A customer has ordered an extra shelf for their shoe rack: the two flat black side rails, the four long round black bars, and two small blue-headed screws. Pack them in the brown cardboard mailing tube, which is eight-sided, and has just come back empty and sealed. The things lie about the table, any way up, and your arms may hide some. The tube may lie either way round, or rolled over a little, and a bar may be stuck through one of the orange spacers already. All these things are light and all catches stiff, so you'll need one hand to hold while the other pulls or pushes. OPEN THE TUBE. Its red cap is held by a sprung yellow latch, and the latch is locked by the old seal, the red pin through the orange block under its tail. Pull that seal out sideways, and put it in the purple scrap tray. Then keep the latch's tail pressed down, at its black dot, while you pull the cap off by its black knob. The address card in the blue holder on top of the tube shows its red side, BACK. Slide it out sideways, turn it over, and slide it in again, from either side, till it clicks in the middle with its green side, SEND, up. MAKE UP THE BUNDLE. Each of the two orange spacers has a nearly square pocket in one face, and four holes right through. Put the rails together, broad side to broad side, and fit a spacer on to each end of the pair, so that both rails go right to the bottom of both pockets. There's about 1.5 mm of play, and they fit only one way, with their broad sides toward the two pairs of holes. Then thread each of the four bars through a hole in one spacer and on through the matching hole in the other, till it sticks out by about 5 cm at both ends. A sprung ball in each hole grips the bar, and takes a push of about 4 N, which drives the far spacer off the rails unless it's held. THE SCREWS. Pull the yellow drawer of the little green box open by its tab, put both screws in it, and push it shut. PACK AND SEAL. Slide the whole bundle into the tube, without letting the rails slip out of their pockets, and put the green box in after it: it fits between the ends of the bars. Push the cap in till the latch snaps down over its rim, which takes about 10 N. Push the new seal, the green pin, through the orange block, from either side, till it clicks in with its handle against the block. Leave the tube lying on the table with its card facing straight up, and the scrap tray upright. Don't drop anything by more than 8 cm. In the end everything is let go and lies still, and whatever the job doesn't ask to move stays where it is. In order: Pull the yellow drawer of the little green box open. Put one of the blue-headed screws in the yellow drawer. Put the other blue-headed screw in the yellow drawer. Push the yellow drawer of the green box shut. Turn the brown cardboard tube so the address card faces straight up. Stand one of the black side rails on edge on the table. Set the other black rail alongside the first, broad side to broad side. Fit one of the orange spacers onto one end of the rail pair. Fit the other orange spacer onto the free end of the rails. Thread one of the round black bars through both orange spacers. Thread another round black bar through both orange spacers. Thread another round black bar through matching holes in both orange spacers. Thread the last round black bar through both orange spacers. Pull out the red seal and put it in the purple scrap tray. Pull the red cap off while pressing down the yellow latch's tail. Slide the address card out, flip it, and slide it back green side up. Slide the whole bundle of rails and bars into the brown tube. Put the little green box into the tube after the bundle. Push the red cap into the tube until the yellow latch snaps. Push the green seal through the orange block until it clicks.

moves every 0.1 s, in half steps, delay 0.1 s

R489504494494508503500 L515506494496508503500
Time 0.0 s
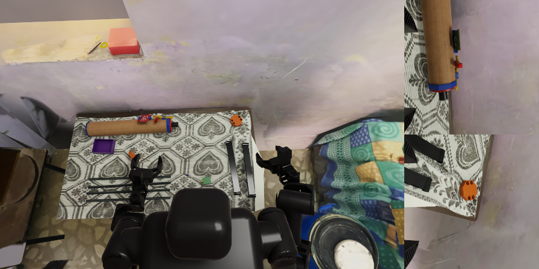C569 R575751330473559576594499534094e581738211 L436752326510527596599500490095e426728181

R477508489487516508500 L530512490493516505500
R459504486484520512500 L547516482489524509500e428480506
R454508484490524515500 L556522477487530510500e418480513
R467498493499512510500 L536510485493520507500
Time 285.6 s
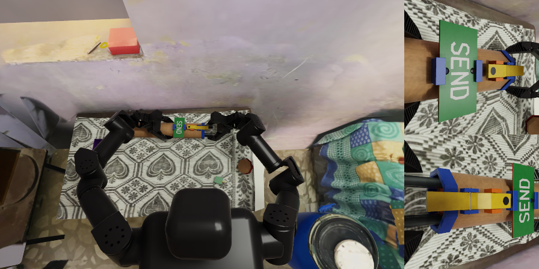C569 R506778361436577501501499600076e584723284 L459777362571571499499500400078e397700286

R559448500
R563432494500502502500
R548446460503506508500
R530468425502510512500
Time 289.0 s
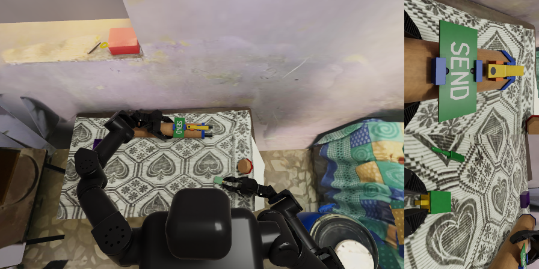C569 R526781293416547525529500596007e606718204 L459777362571571499499500400078e397700286

R502502500500500500495
R502502500500500500495
R502502500500500500495
hold
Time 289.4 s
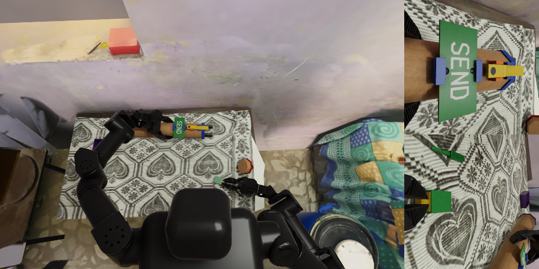C569 R526781293416547525528500596007e606717204 L459777362571571499499500400078e397700286

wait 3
R502478502
R501452506
R500430528502496500495
R502422549502494500495
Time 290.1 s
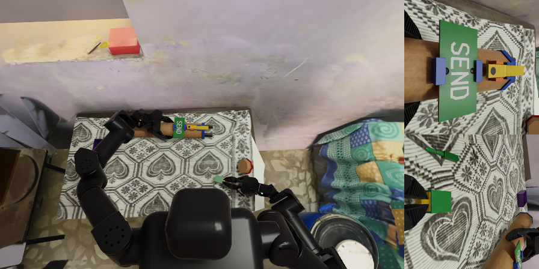C569 R527776294415547525528501596007e608716205 L459777362571571499499500400078e397700286

R504430577504492499495
R506444594504488499495
R507466610502488500495
R509486616502488500495
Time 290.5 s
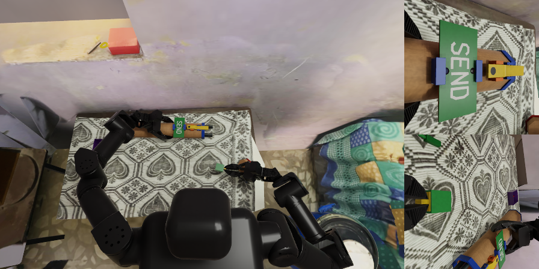C569 R528764309414547519522501598007e611719218 L459777362571571499499500400078e397700286

R508496620502486498495
R508498622502488498495
R508496622502488500495e457530621
R504498620502488502495
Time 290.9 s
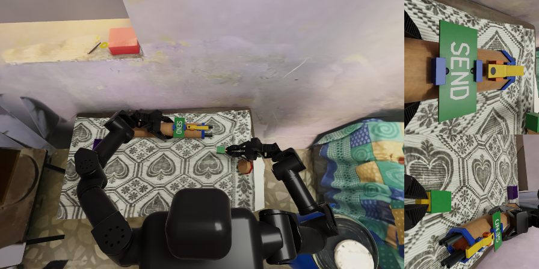C569 R530764335413548509510501599007e606726246 L459777362571571499499500400078e397700286

R503512613502490502495
R506530606502490500495
R501544579500492500495
R500548561
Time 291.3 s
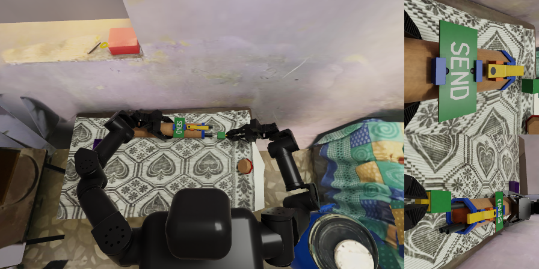C569 R531769355412547503503499600007e595728267 L459777362571571499499500400078e397700286

R491544539498498500495
R484534528
R476520515
R475514505
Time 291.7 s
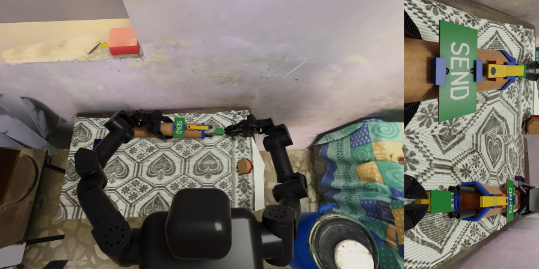C569 R528777361412547501502500600007e587728276 L459777362571571499499500400078e397700286

R484506502
R492500501
R498498502
hold
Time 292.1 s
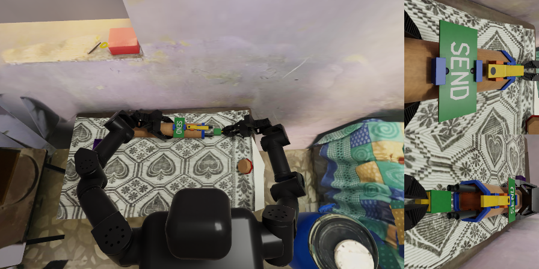C569 R526777361412547501502500600007e586728277 L459777362571571499499500400078e397700286

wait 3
R492498501502498500495
R488498502
R488498502
R490500501
R488500500
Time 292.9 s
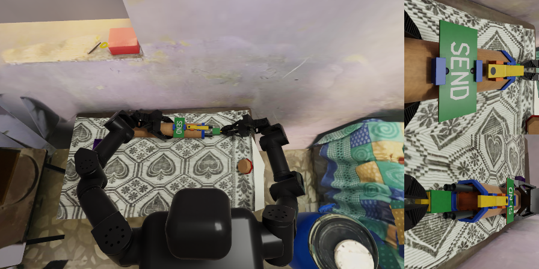C569 R525777361412547501501499600007e585728277 L459777362571571499499500400078e397700286

R486500500
R490500499
R496500499
hold
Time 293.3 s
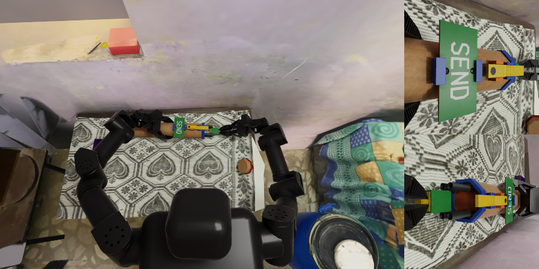C569 R523777361412547501501499600007e584728277 L459777362571571499499500400078e397700286

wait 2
R492502499
R486502500
R480502499
R480500499
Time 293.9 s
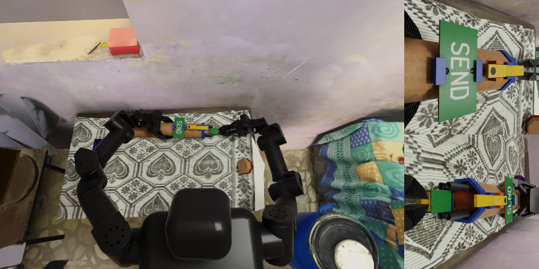C569 R521777362412547501501500600007e584729277 L459777362571571499499500400078e397700286

R482500500
R486500498
R488500498
R488500498
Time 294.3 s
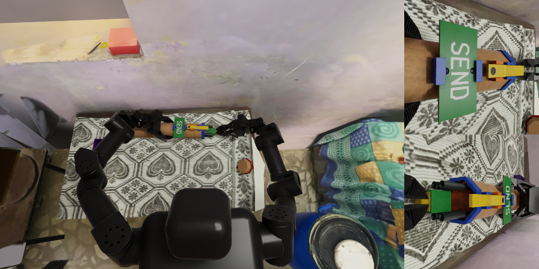C569 R518777362412547501501499600007e583729278 L459777362571571499499500400078e397700286

R486502498
R486502498
R492502499
hold
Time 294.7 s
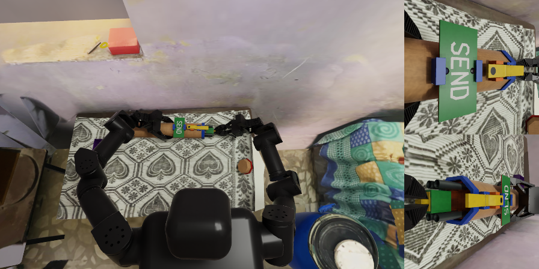C569 R516777362412547501501499600007e582729278 L459777362571571499499500400078e397700286

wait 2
R494502497
R488502498
R486500498
R486500498
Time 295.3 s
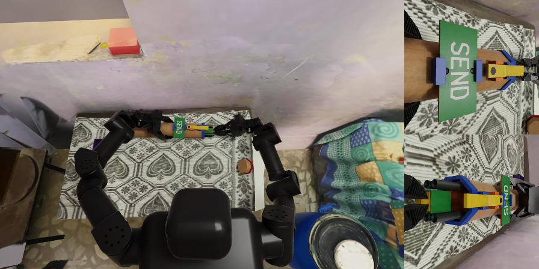C569 R514777362412547501501499600007e581730278 L459777362571571499499500400078e397700286

R486500498
R486502498
R486502498
R486502498
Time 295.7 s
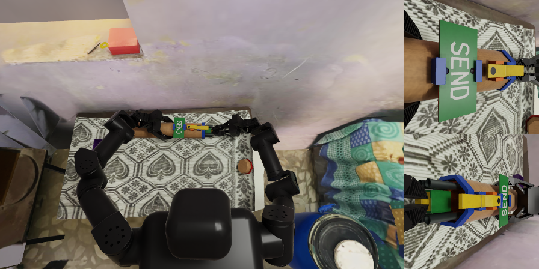C569 R511778362412547501501499600007e580730278 L459777362571571499499500400078e397700286

R486500498
R486500498
R486500498
R486500498
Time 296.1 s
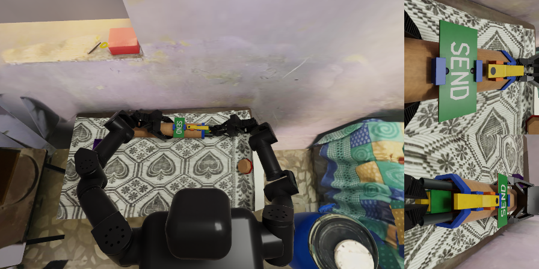C569 R509778362412547501501499600007e579730278 L459777362571571499499500400078e397700286

R486500498
R484502498
R484502498
R484500498
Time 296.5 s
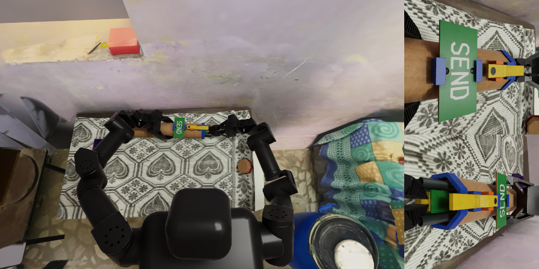C569 R506778361412547501501499600007e578731278 L459777362571571499499500400078e397700286

R486500500
R484500500
R484500500
R486498500
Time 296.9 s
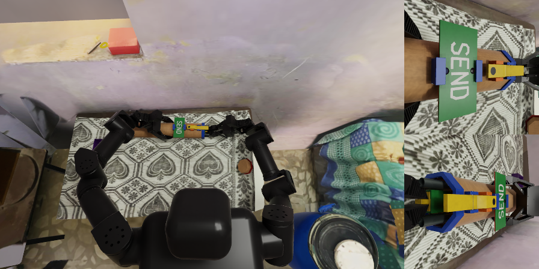C569 R504778361412547501501500600007e577731278 L459777362571571499499500400078e397700286

R486498500
R484498500
R484498500
R484498500
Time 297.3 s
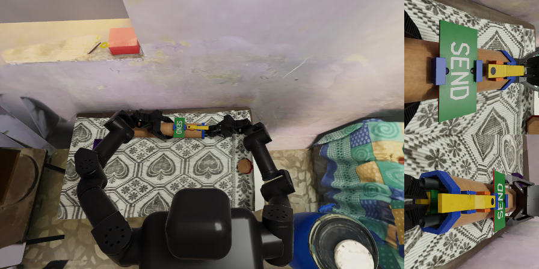C569 R502779361412547501501500600007e576731278 L459777362571571499499500400078e397700286

R490498501
R488498500
R486498500
R484498500
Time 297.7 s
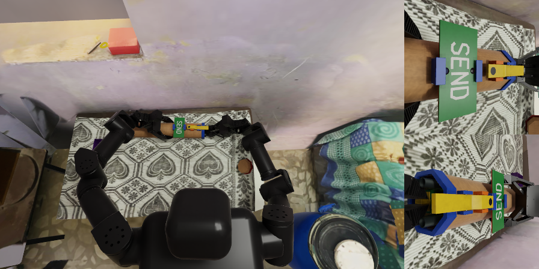C569 R499779361412547501501500600007e575731279 L459777362571571499499500400078e397700286

R486498500
R484498500e503494508
R484498500e503494508
R490502501
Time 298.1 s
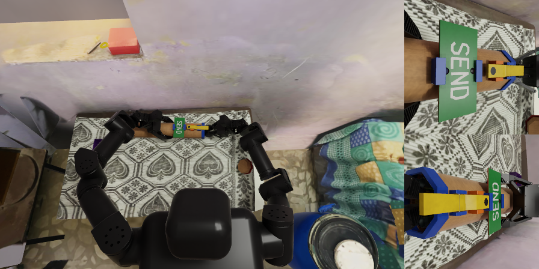C569 R496779361412547501501500600007e574731279 L459777362571571499499500400078e397700286

R490502501
R488500500
R490500499
R494500499
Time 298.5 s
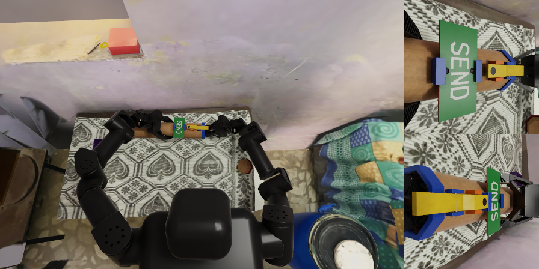C569 R495779361412547501501499600007e574731280 L459777362571571499499500400078e397700286

hold
hold
R498498500500500500514
R498498500500500500508
R498500500500500500505
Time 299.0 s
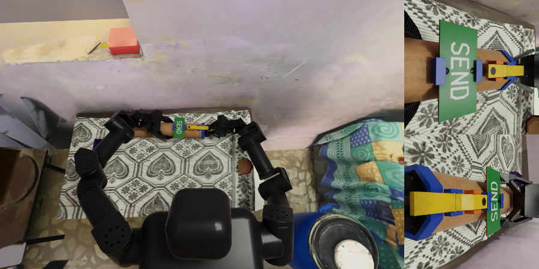C569 R494779361412547501501499600010e574731280 L459777362571571499499500400078e397700286

hold
hold
hold
R516496498
R533492498
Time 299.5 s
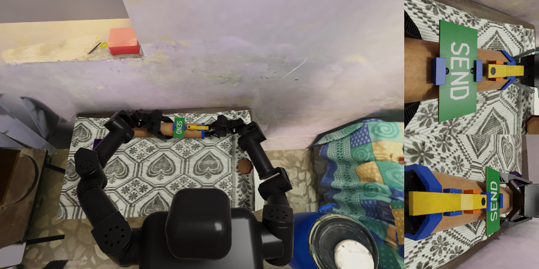C569 R494779361412547501501499600012e575731280 L459777362571571499499500400078e397700286

R548492500
R554492501
R564490501
R575490500
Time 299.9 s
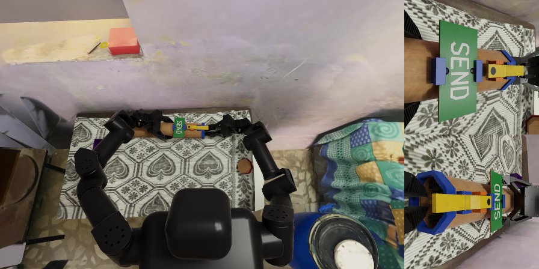C569 R504777361412547501501500600013e579730279 L459777362571571499499500400078e397700286

R570492501
R561494500
R544496500
R534498501
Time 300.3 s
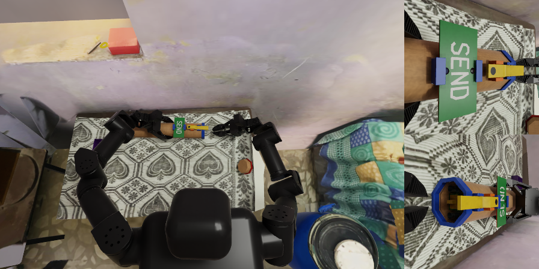C569 R516775361412547501501499600013e584729277 L459777362571571499499500400078e397700286

R518500500
R512500502
R506500501
R506498501
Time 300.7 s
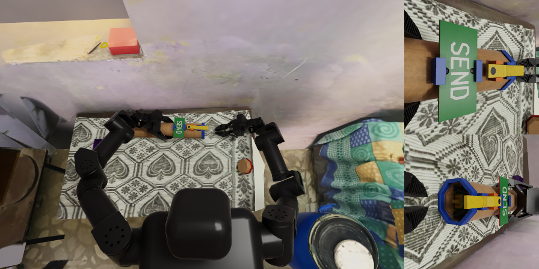C569 R517775361412547501501500600013e585728277 L459777362571571499499500400078e397700286

R506498501
R506498501
R506498501
R506498501
R504500501
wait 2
R509478491500498498537
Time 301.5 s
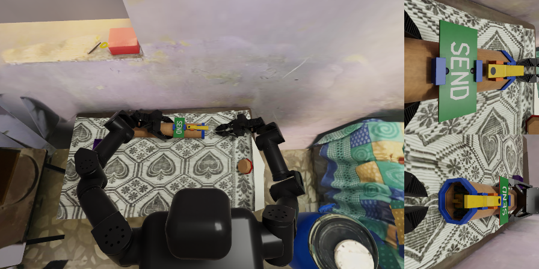C569 R518775361412547501501499600013e587728276 L459777362571571499499500400078e397700286

R519456482500498498537
R532430474500498498529
R537420463500498498512
R549428454503498496500
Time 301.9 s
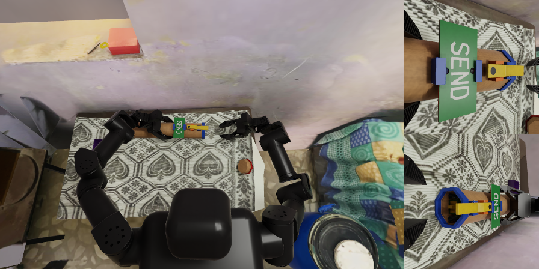C569 R524763356412548500500500600049e595726271 L459777362571571499499500400078e397700286

R556446445503496496500
R565472436501496494500
R572488429499496494500
R579498424499496494500
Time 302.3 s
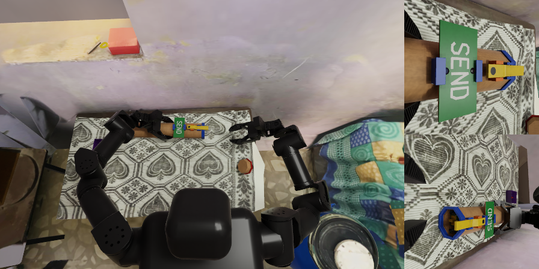C569 R537755344414551498497500600050e608721260 L459777362571571499499500400078e397700286

R579502424501496494500
R579506424499496494500e542470427
R579508424499496494500e536468430
R574520431501498494500
